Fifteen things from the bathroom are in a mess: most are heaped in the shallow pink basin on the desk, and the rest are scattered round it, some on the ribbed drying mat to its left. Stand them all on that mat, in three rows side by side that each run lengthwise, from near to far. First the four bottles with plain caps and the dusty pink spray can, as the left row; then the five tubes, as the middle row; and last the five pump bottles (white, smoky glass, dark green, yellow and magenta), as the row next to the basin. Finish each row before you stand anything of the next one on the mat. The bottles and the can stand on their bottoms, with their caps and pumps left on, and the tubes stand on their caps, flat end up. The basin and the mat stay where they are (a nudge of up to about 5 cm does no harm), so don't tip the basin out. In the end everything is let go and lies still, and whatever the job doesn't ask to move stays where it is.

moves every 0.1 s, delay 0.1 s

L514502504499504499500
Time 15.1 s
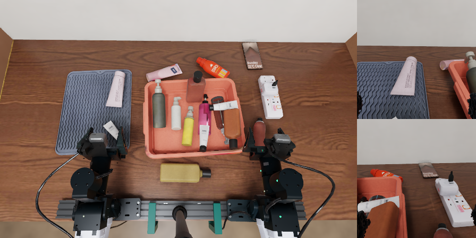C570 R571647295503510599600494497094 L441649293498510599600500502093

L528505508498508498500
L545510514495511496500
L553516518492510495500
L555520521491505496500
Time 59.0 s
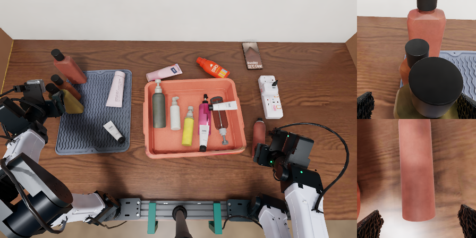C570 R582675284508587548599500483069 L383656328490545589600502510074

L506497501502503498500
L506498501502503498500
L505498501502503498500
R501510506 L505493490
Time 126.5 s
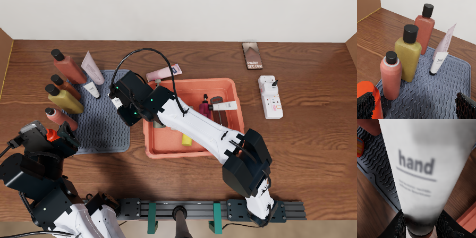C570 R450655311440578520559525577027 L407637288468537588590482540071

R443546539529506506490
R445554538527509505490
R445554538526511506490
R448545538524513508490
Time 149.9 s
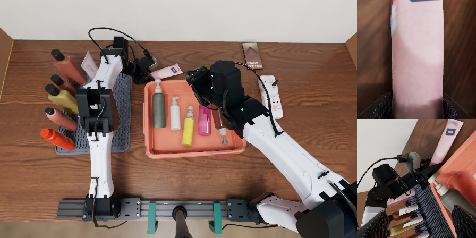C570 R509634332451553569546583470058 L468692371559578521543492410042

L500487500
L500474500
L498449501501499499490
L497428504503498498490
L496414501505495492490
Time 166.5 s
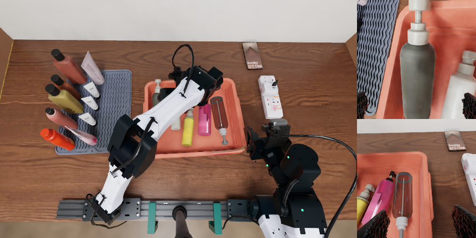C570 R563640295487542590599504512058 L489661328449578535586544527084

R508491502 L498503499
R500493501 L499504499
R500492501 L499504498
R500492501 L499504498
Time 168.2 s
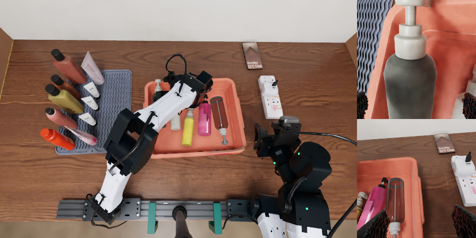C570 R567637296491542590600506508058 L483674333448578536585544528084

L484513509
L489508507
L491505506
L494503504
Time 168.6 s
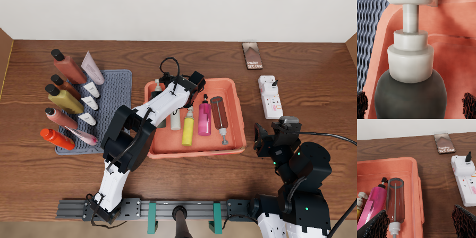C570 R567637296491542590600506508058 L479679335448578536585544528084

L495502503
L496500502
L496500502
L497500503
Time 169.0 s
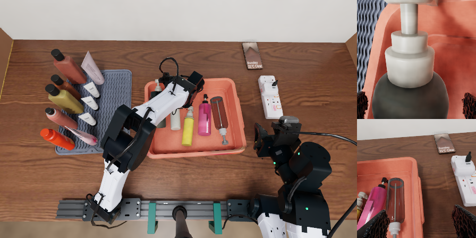C570 R567637296491542590600506508058 L479679335448578536585545527084

L497499503
L497499502
L499499502
hold
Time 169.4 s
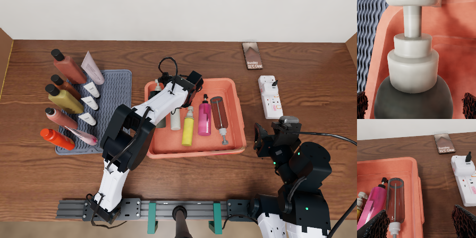C570 R567637296491542590600506508058 L478680335448578535585545526084

hold
hold
L500499501501499500460
L501499501501499500460
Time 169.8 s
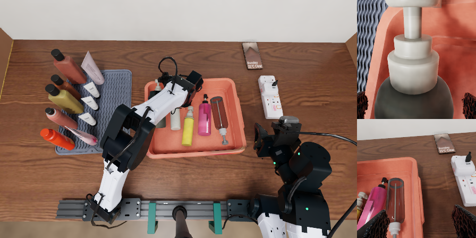C570 R567637296491542590600505508058 L478680336448578535585545526073

L501499501501500499460
L501500501501500499460
L501500500500500499460
L501500500500500499460
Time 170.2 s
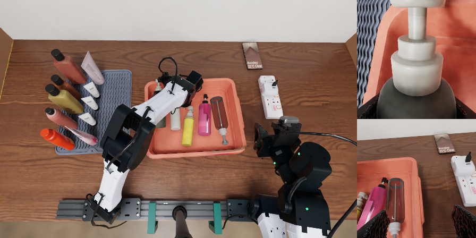C570 R567637296491542590600505508058 L478679336447577535585546526052

L501486500
L501473500
L502453502
L503435507504499497490
L503426522507498492490
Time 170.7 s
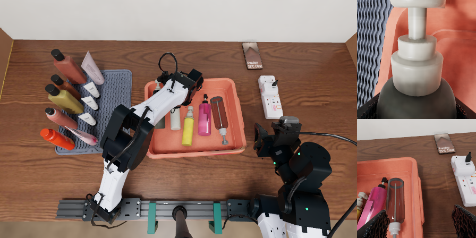C570 R567637296491542590600505508058 L477675334447579531585548523052

L501424532508497487490
L483430541513498483490
L467442542516500482490
L450451537521504485490
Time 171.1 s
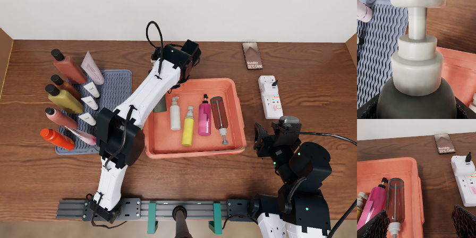C570 R567637296491542590600505508058 L475656345457583536589532532052

L441444532527506487490
L443446522530508493490
L449455518530509499490
L458475513527509504490
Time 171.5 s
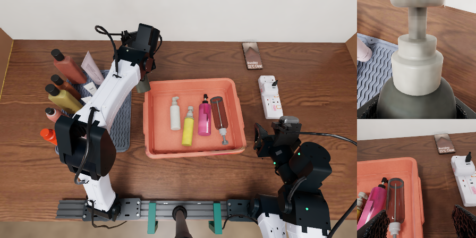C570 R567637296491542590600505508058 L455647360469571563592506539052

L464489512525508507490
L468497511524506509490
L470496511525505510490
L473496511525504510490
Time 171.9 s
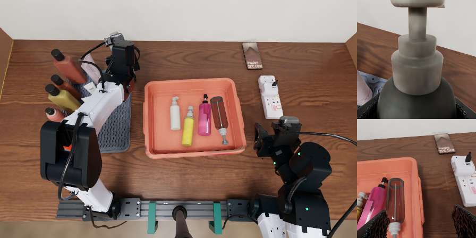C570 R567637296491542590600505508058 L442649367469545583593498536052

L476503512523503511490
L479520513519502512490
L483532513516501512490
L489534510512501510490
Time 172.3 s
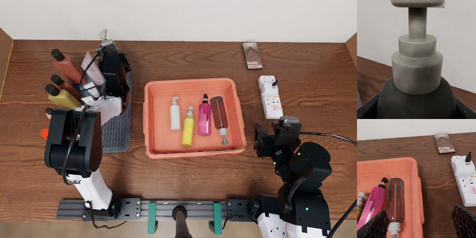C570 R567637296491542590600505508058 L432651372464512593593495537052

L493529508509502509490
L499520505505503506490
L502514504503503504490
L505503503504503503490
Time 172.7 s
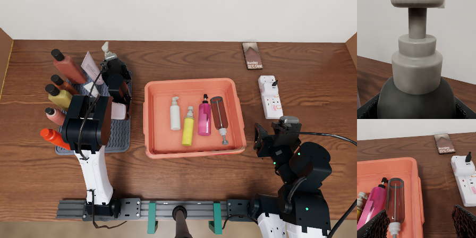C570 R567637296491542590600505508058 L428666373462503593593499538052

L505500504503503502490
L505500504501503501490
L505499504501503501490
L505499504501503501490
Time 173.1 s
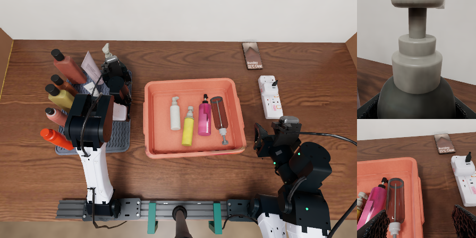C570 R567637296491542590600505508058 L428667373462500593593499538052

L505499504500503501490
L505499504500503501490
L505499504500503501490
L505499504500503501490
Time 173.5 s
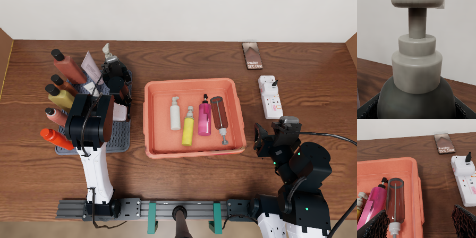C570 R567637296491542590600505508058 L428667373463500593593499537052

L504499504
L504499504
L503498503
L503499502
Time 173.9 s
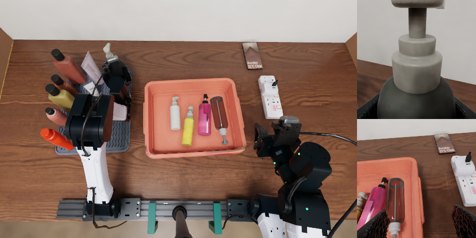C570 R567637296491542590600505508058 L428667374464500593593500536052

L503499502
L503499502
L502499501
L502499500
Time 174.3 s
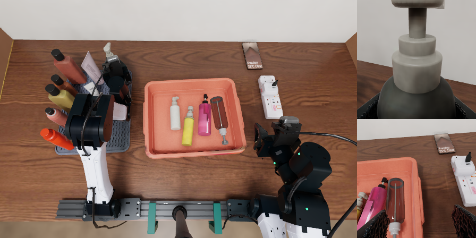C570 R567637296491542590600505508058 L428667374464500593593500536052

L502499500
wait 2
L500499500501500499535
L500499500501500499535
L499499499500499499526
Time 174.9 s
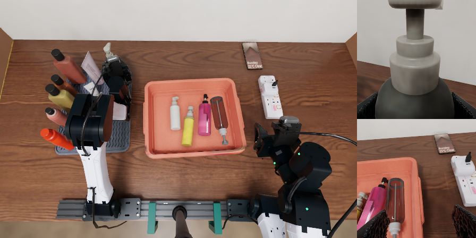C570 R567637296491542590600505508058 L429667374466499594594500534071

L497501497
L496501497
L496501497
L500501486
L505502475
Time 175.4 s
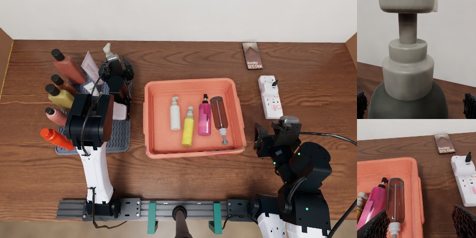C570 R567637296491542590600505508058 L429667375466499594594499534085

L510501460
L514493453
L518477451496502499500
L521470451489506497500
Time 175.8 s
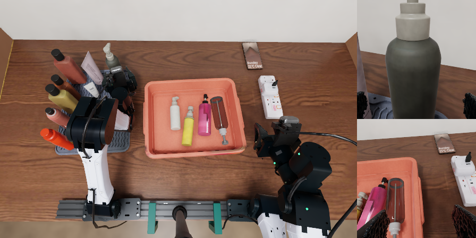C570 R567637296491542590600505508058 L434671363467504594594501533085

L525464458485509494500
L529462465485511492500
L536472473483512491477
L541481476481513490477
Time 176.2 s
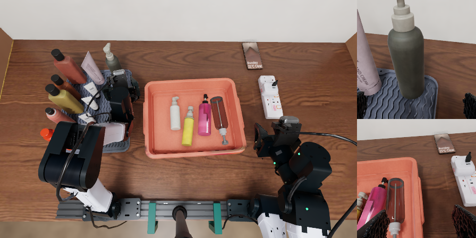C570 R567637296491542590600505508058 L441665349475530592597505525079

L546486482478513490489
L550479489479512489500
L555476493479511488500
L558478492476510488500
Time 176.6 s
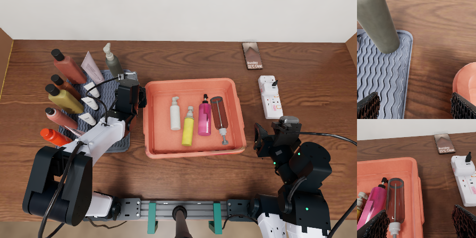C570 R567637296491542590600505508058 L455668340488565575599505511063

L561484491473509489500
L564495491469507491500
L564510487463504493500
L563517485461501494500
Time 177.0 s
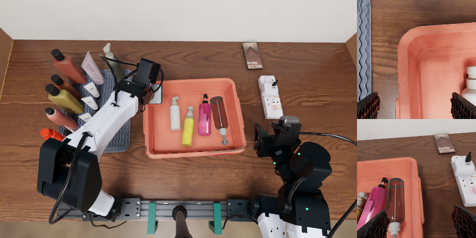C570 R567637296491542590600505508058 L473665335498590544600501501063

L556523486462497495500
L551528486463494496500
L540526490471492496500
L532522493479492497500
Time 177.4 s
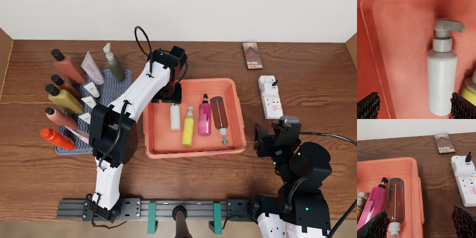C570 R567637296491542590600505508058 L489674329498600497600502502063

L521510496489494497500
L513502500496496496500
L507499500499498497500
L505499499
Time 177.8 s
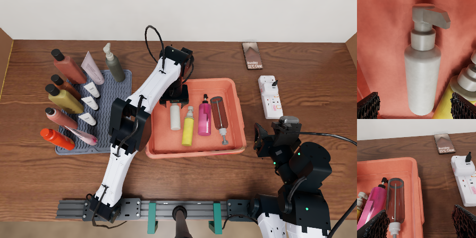C570 R567637296491542590600505508058 L495678328500599484600501507063

L503500499
L503500499
L502501499
L501502499
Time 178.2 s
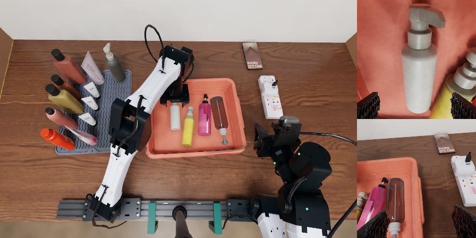C570 R567637296491542590600505508058 L495677328501599484600500508063

L501502499
hold
hold
hold
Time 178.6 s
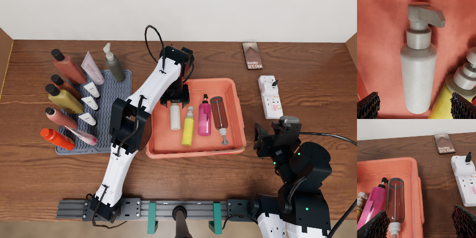C570 R567637296491542590600505508058 L495678328502599483600500508063

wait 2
L500512498
L500524497
L498534492
L497534489
L497526490
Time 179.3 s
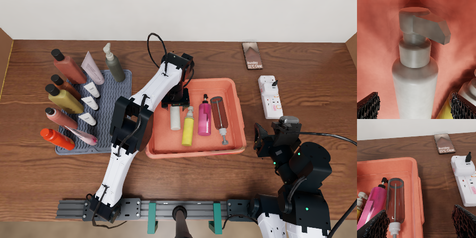C570 R567637296491542590600505508058 L496687328501599483600500507063

L497519491
L498511493
L498506494
L499501496
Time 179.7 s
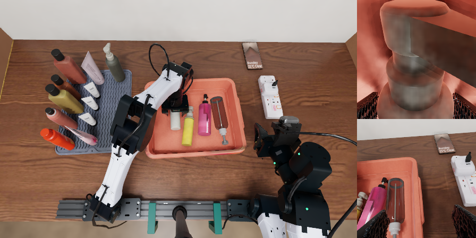C570 R567637296491542590600505508058 L496695325501598482600501507063

L499498497
L499498497
L499498497
L499498497
L499498497
L499498497
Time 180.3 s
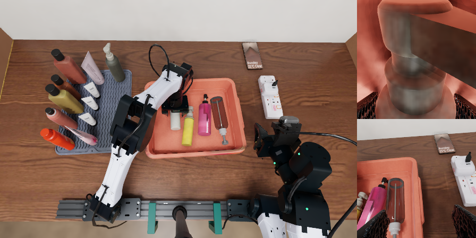C570 R567637296491542590600505508058 L496695325501598482600500508063

L499498497
L499498498
L499498499
hold
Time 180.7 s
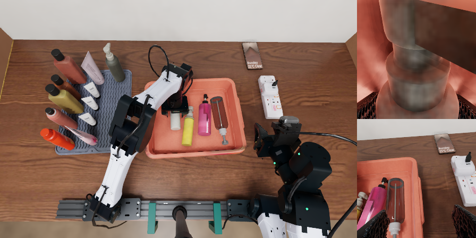C570 R567637296491542590600505508058 L495695325501598482600500508063

hold
hold
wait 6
L500499501500500500460
L500499501500500500460
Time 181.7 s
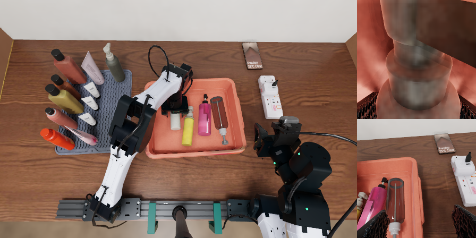C570 R567637296491542590600505508058 L495695324501598482600500508052

L500499502501500500460
L501499502501500500461
L500499501501500500461
L500499501500500500461
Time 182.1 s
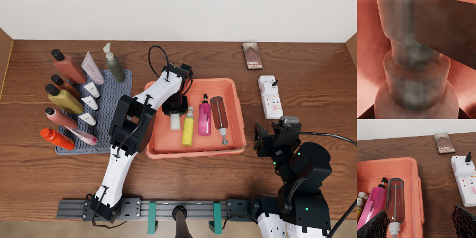C570 R567637296491542590600505508058 L495695324501598482600500508041

L500486500
L500472501
L500453505503500499490
L501438512508500497490
L489430520519501494490
